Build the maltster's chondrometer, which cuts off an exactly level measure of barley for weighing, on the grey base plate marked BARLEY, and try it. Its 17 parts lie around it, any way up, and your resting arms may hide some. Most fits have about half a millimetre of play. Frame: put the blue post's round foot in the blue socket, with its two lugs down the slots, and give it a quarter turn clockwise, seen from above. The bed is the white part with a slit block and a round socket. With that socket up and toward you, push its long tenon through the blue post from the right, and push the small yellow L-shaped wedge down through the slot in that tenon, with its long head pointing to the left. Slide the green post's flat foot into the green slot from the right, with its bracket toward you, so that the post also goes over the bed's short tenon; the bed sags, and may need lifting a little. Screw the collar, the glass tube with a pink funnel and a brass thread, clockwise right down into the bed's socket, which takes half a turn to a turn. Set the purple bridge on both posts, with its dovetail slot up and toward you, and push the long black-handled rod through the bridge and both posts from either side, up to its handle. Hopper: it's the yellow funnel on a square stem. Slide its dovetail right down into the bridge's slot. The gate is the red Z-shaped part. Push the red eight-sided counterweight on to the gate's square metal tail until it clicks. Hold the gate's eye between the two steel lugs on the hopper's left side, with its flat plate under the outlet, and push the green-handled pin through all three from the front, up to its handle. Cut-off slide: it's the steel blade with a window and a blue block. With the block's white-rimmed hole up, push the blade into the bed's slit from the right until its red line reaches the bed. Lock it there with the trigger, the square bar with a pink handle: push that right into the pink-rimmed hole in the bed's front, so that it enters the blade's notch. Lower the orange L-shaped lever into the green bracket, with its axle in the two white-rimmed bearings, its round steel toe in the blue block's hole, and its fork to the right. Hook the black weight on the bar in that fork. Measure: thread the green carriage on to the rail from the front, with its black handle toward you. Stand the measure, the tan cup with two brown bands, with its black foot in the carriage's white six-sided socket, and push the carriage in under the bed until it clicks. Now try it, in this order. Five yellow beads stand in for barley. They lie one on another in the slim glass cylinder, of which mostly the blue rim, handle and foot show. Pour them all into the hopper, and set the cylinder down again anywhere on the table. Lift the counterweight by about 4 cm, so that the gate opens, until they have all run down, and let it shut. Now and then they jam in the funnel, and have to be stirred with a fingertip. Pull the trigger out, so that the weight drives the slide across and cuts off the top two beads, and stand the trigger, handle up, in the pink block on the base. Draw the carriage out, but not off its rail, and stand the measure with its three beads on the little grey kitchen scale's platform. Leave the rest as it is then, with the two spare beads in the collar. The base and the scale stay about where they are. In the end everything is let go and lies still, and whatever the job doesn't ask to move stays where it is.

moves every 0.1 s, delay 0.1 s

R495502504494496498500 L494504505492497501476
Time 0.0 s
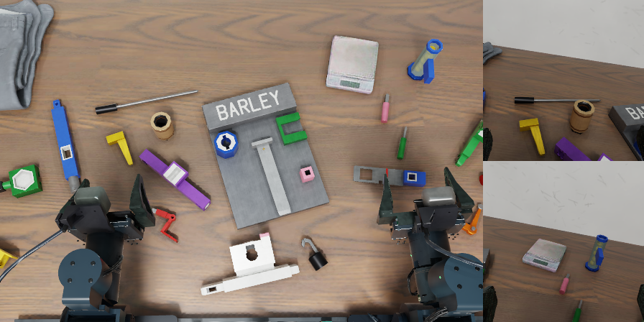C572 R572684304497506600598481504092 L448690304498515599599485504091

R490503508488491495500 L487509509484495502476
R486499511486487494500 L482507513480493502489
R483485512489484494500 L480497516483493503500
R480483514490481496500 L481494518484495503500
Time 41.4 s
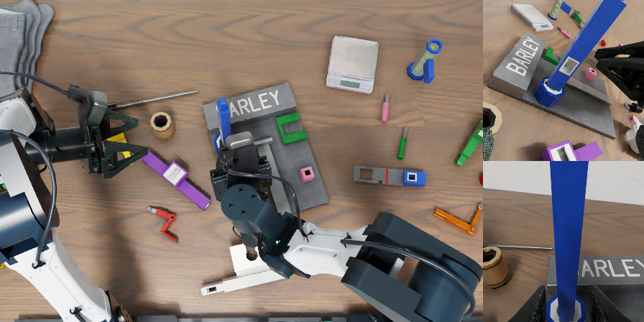C572 R495701325475524594596500526028 L458699326594526523534451419090

R510504487497490487520
R512506481496486482509
R509505479497483481500
R508507478497481480500
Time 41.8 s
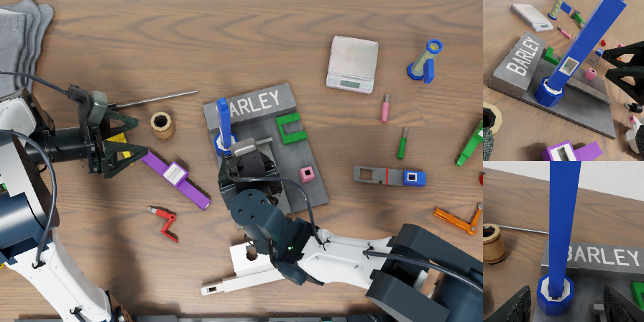C572 R500702319470532590593488536047 L458699326594526523534451419090

R509510477496480479500
R509510477496479480500
R509508477497479481500
R509509476497478481500
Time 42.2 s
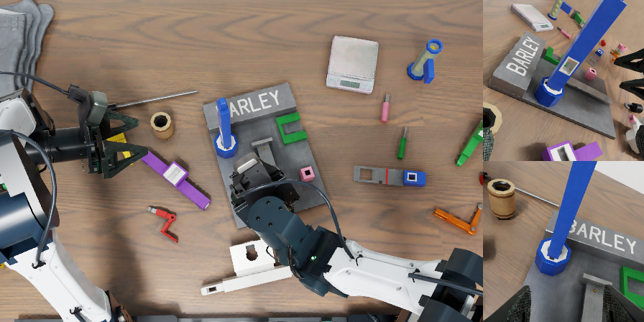C572 R505704311462544581581472552047 L458699326594526523534451419090

R509510475496478481500
R509510475496477482500
R509510474496476483500
R510511473496476484500
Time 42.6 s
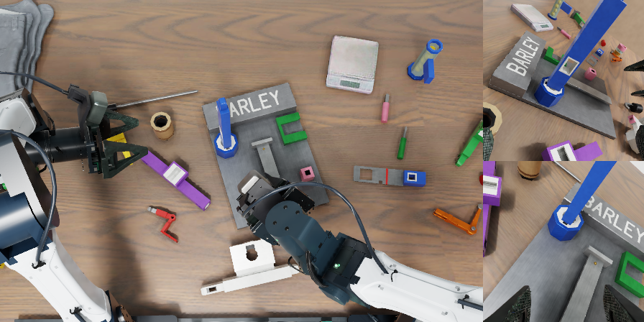C572 R511706301456558569560461570047 L458699326594526523534451419090

R510511471495475485500
R510511470495474485500
R510511469494473486500
R511511468494473488500
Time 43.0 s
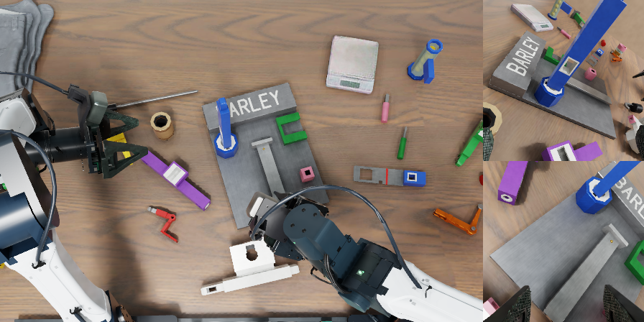C572 R517709293454568557539458582047 L458699326594526523534451419090

R511512466493473489500
R512512465493472491500
R513512463492471491500
R513511462492472493500
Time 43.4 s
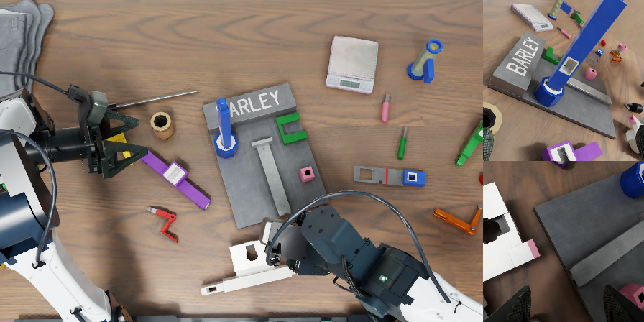C572 R524712283452578540514462592047 L458699326594526523534451419090

R510510464492473496500
R505507473494479499500
R504507476494481500500
R504507477493484500500
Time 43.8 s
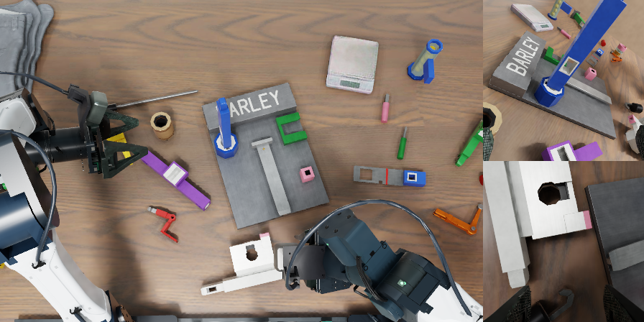C572 R528713275450583525495468594047 L458699326594526523534451419090

R505508478493485500500
R502506483495488501500
R500507486496490502500
R499508487495492501500
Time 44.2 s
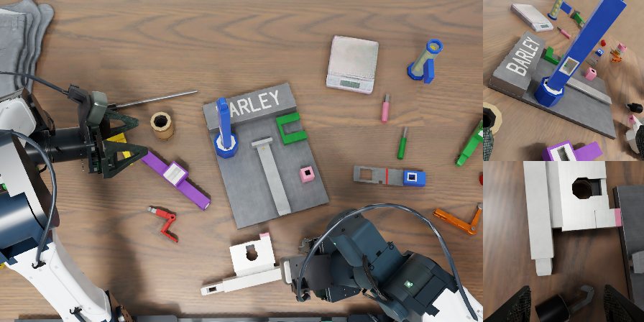C572 R530715270448583517485471594047 L458699326594526523534451419090

R500510487494492501500
R497510489495494501500
R496512490495494500500
R494511493496495500500
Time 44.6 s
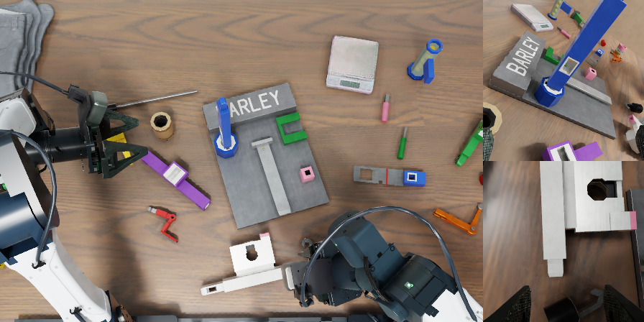C572 R530717269447584515482472595047 L458699326594526523534451419090

R495509493496496501500
R496506493496496501500
R497505493496497501500
R497503494497497501500
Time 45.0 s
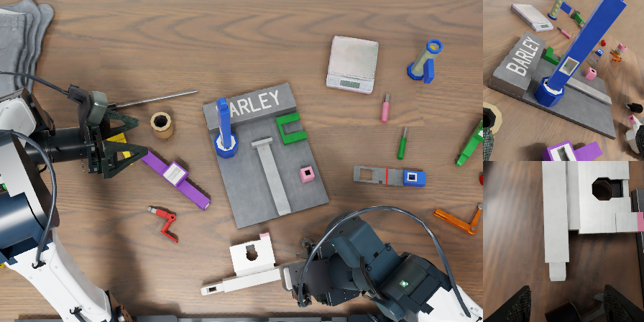C572 R530718269447584514481473594047 L458699326594526523534451419090

R497503494497497501500
R497503494497497501500
R498503494497497500500
R498502496498498500500
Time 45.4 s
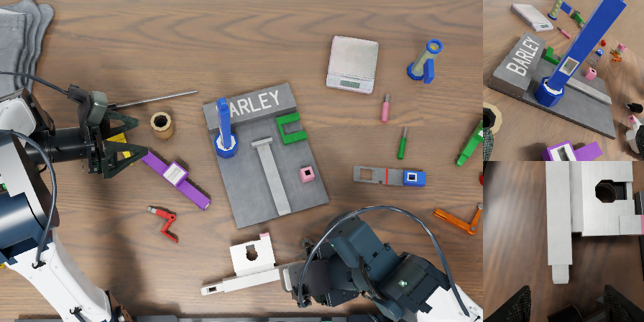C572 R529719268447584511480475595047 L458699326594526523534451419090

R499501498
hold
hold
hold
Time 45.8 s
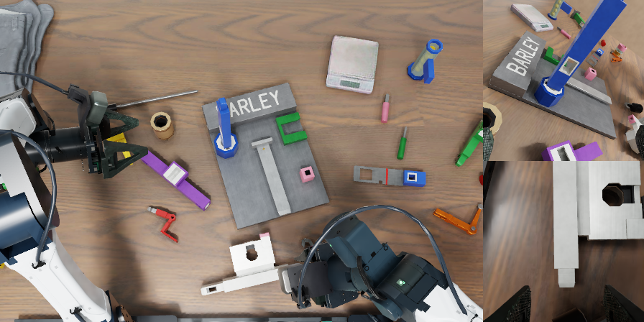C572 R529719267446584510479476595047 L458699326594526523534451419090

hold
R495507501
R489515502
R489520501
R494520501499503498500
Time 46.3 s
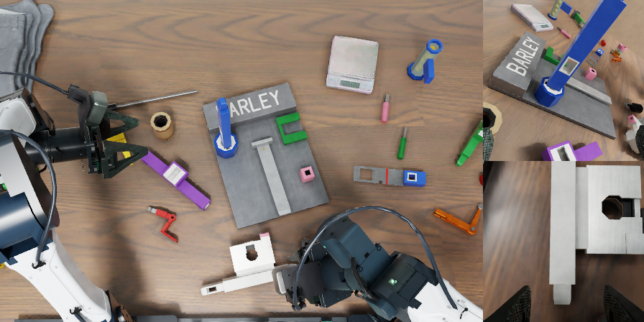C572 R524723268444582509476473593047 L458699326594526523534451419090

R498513502499504498500
R499511503499504498500
R498510504499504499500
R498510503499504498500
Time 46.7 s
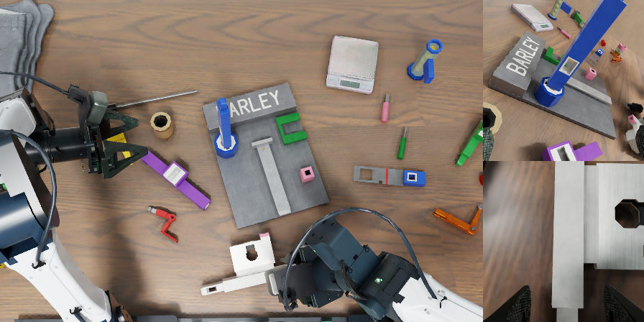C572 R523726268444582509476474594047 L458699326594526523534451419090

R499510502499504498500
R498509503500504498500
R499508503500504498500
R500507503499504498500
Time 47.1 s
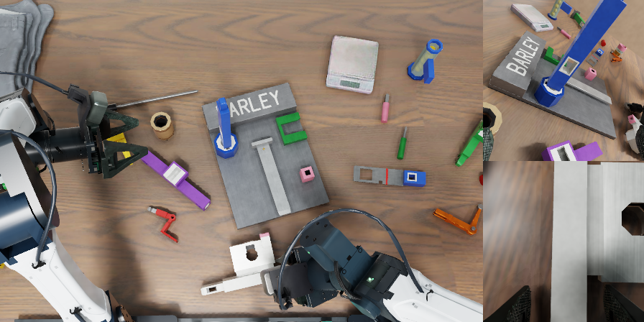C572 R521729268444583509476474594047 L458699326594526523534451419090

R500506503499504498500
R501504503500503499500
R501502502500503499500
R501501502500503499500
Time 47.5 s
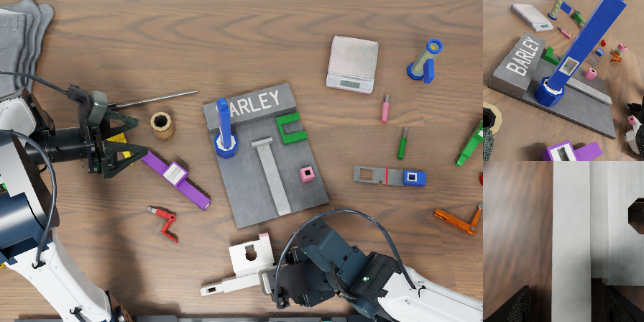C572 R521730268445583509477474594047 L458699326594526523534451419090

R501501503500503499500
R501500503500503499500
R501500503
R501500502
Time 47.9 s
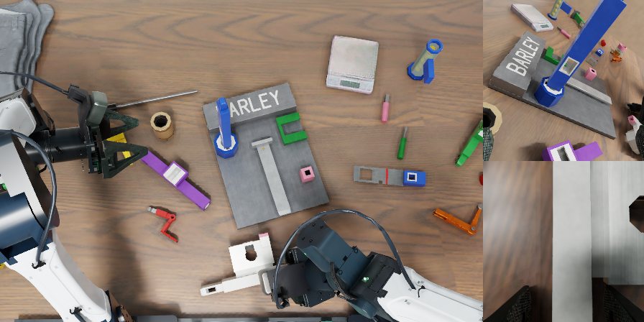C572 R521730268446583510478475594047 L458699326594526523534451419090

hold
hold
hold
R500500501501500500460
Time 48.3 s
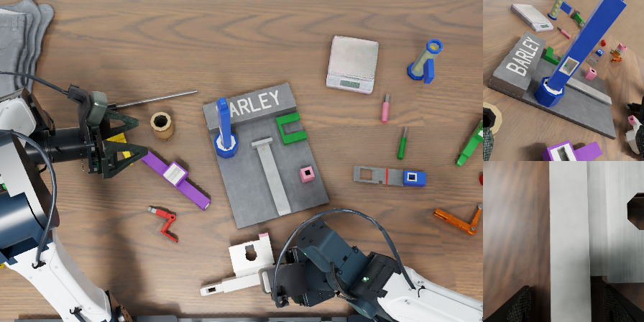C572 R521730269446584510479475595036 L458699326594526523534451419090

R500499501501500500460
R499499500500500500475
R499499500500499500481
R499499500500499500481
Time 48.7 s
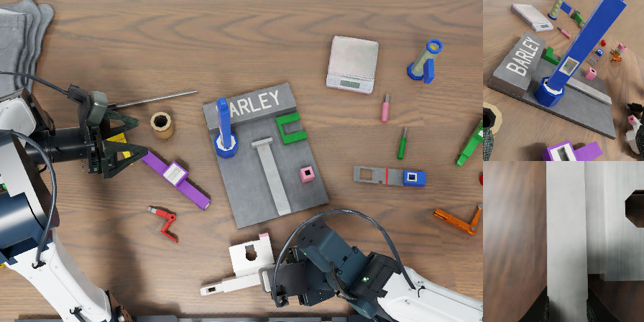C572 R522730269446584511479474594020 L458699326594526523534451419090

R499499500500499501481
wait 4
R499485503501500502490 L506496496492500499500
R498470505502500504490 L513491491484500498500
R492460514506498510490 L517487488477499498500
R483453525511497517490 L521486485473499498500
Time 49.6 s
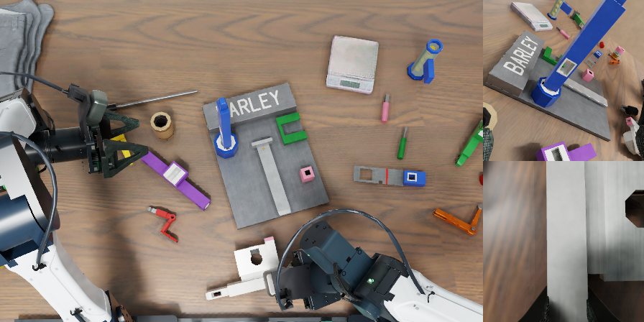C572 R524726269446583511480474595020 L461696324594527521534442426090

R478453530515495521490 L520487484470498499475
R479457528516492521490 L519489484468498499475
R480460527518491521490 L519490484468498499488
R483464525519489520490 L519491484467497500500
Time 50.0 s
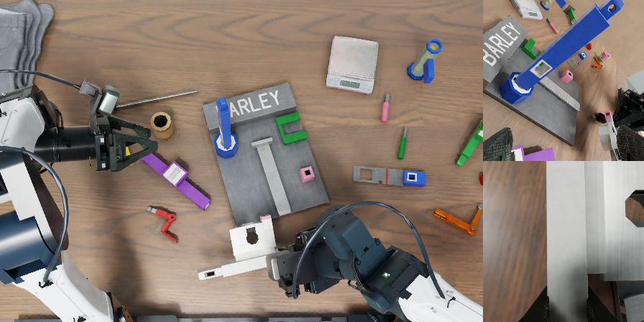C572 R520717278432571521484458589020 L466691320594530516534427441066

R485467522521489518490 L519490483467497501500
R489474517520489515490 L519489483467497501500
R493481514518489512490 L519490484467497501500
R495483515518489511490 L519491484467496502500
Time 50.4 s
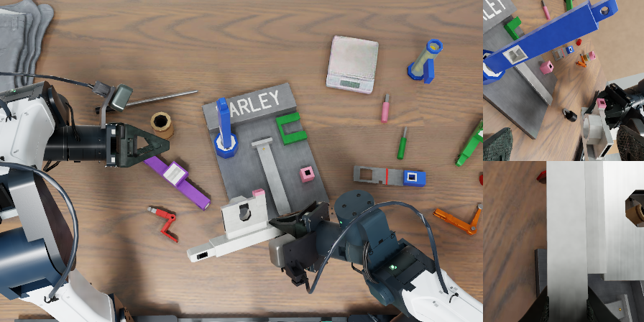C572 R515707288419550530488434574020 L472686316594534509535413465066

R495482515520489510490 L519490483467496503500
R495483513521490509490 L519489483467496504500
R495484513521490508490 L519489483467496504500
R496485513520490507490 L518490484468495505500
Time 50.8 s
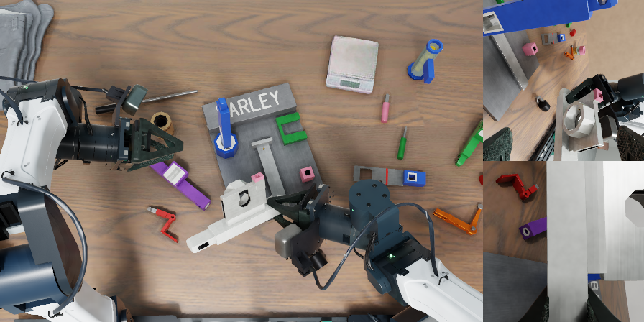C572 R513700296412531534491416554020 L478682311593538502538408492066

R497486514520491506490 L517488485469495506500
R495484514521491506490 L517487486470495507500
R494482515522491505490 L517487487471495507500
R493481516521491504490 L517485489472494508500
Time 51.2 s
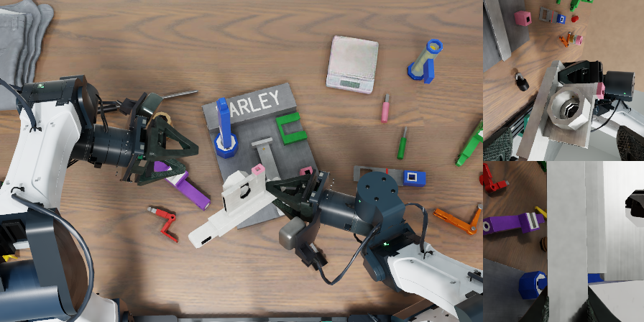C572 R513697301407518533494406533020 L484678306591541493542411520066

R491477517521491505490 L515485490474494508500
R490475517521492505490 L514486491476494508500
R491479514517493504490 L512488492479495508500
R492482513515494503490 L511490493481496507500
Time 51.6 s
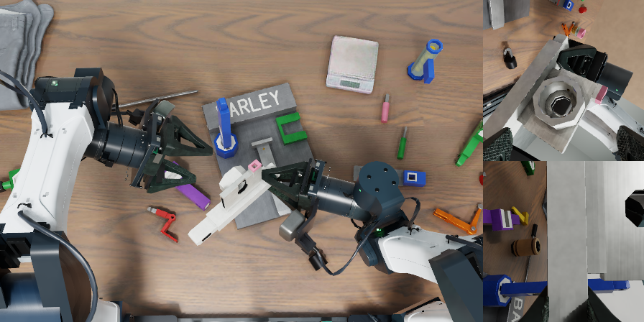C572 R510692306404508528496401513020 L489674302589544488545421541066

R495485510511496502490 L507493496487497506500
R497488508507498502490 L503495499492498504500
R499490506504499502490 L501497501496499503500
R499490507503500502490 L501497501498500503500
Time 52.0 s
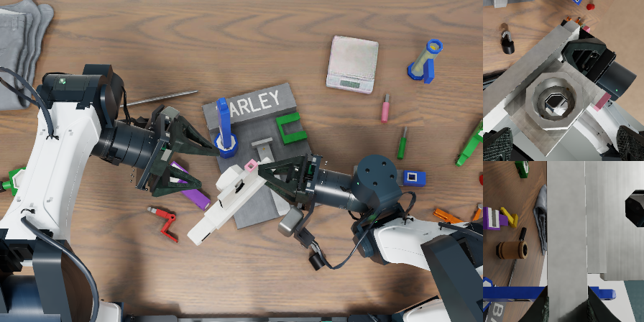C572 R509691307403505525496400507020 L490673301588545485546427551066

R500490508503500502490 L501497501
R500490508503501502490 L501497501
R500493506
R500497503
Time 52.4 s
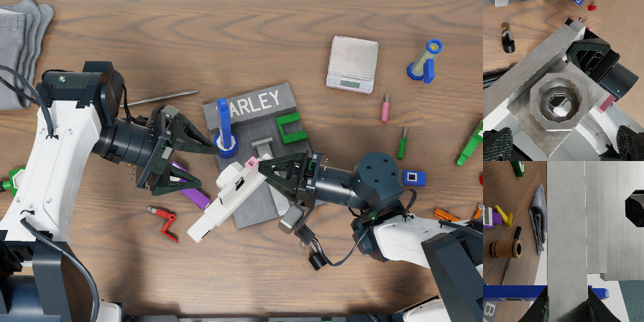C572 R508689308403503525497400504020 L490672301587547485547428551066

R500498502
R500499502
hold
hold
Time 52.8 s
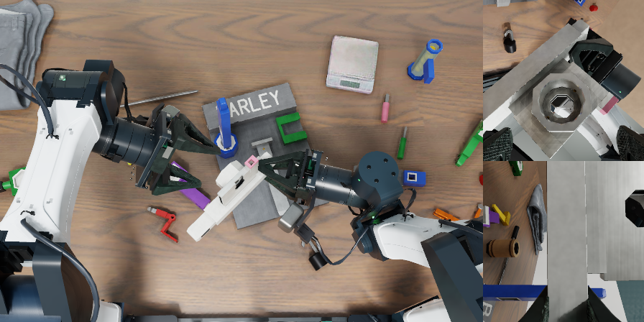C572 R508688309403503525498400503020 L490672301587547484548429551066

hold
hold
L505504500
L510507499499500499500
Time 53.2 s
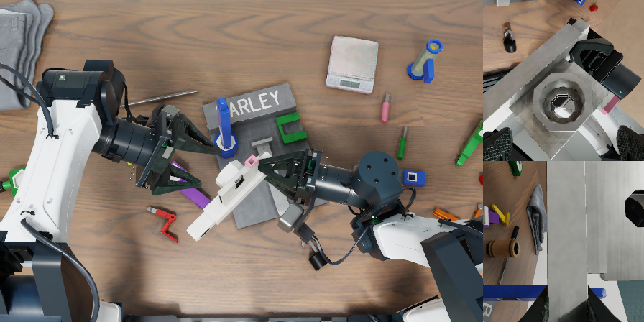C572 R508688309403503525498400504020 L491672301587548484548429551066

L512508497
L511509494496499499500
L510507493496499499500
L509506493496499499500
